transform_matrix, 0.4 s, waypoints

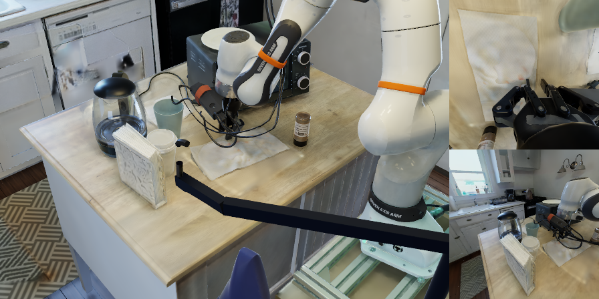R 554 2 26, 14 -2 -99, 97 -21 14, 35. Camera -313 879 924, 55 -56 -62, -71 -71 0
matrix: 0.207 0.968 0.138 0.554 0.978 -0.206 -0.024 0.002 0.005 0.140 -0.990 0.026; gripper: 0.035

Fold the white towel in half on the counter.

matrix: 0.192 0.968 0.164 0.521 0.981 -0.189 -0.034 0.018 -0.002 0.167 -0.986 0.112; gripper: 0.044
